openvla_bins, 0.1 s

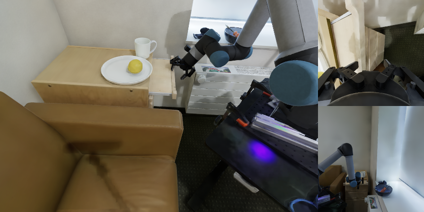R 103 -190 930, -59 56 59, 81 42 41, 85. Camera 503, 6 -70 -72

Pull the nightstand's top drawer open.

133 128 128 128 128 128 255
